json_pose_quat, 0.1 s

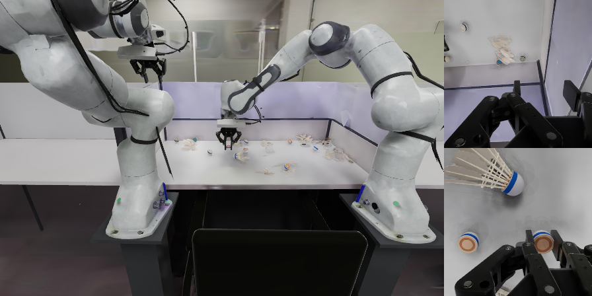R 465 111 31, 3 0 -100, -3 100 0, 26. L 348 430 384, 45 -1 -89, 5 100 2, 56. Camera -612 118 483, 92 2 -39, 2 -100 0
{"right": {"position": [0.465, 0.111, 0.031], "rotation": [0.014, -0.017, 1.000, 0.000], "gripper": 0.026}, "left": {"position": [0.348, 0.430, 0.384], "rotation": [0.233, 0.029, 0.972, 0.004], "gripper": 0.056}}

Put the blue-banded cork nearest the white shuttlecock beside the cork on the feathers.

{"right": {"position": [0.451, 0.094, 0.063], "rotation": [-0.002, -0.022, 1.000, -0.004], "gripper": 0.000}, "left": {"position": [0.365, 0.394, 0.370], "rotation": [0.229, 0.089, 0.969, 0.017], "gripper": 0.046}}
